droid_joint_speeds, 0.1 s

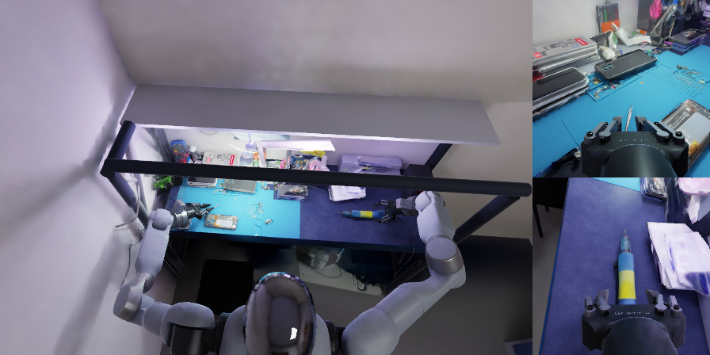R joints 26 41 -103 43 49 32 -55, 607 -446 75, 27 46 -84, 95 -1 30, 63. L joints 51 -40 -15 -69 -25 18 48, 614 342 25, 61 -53 -59, -66 -76 0, 23. Camera -100 19 1361, 56 4 -83, 7 -100 0

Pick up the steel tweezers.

[-0.07, 0.03, 0.02, -0.14, 0.04, 0.09, -0.05, 0.37, 0.00, 0.00, 0.00, 0.00, 0.00, 0.00, 0.00, 0.79]
